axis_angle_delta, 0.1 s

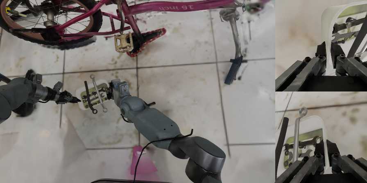R 494 166 49, 46 55 -70, 36 -83 -42, 7. L 423 326 48, -4 -55 -83, 35 -79 51, 9. Camera 230 -118 1084, 23 12 -97, 3 -99 -12

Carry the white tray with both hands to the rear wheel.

right position: 0.0 0.2 -0.5; rotation: 0.71 -0.58 0.39 0.3; gripper: 0.0
left position: 0.0 0.4 -0.8; rotation: 0.65 0.35 -0.67 0.5; gripper: 0.0
